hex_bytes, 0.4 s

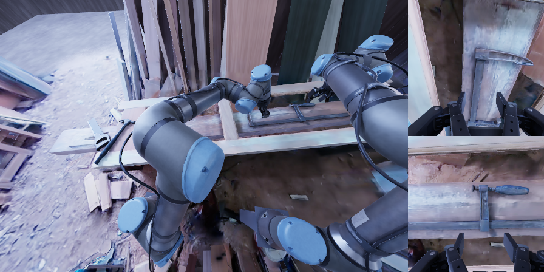R 628 583 536, -1 100 7, 100 0 6, 67. L 317 608 478, 34 94 9, -17 -4 99, 55. Camera 758, -6 88 48, 100 7 0

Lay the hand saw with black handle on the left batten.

56F7864D57F182585509ADE68825387ED8A872D5DE
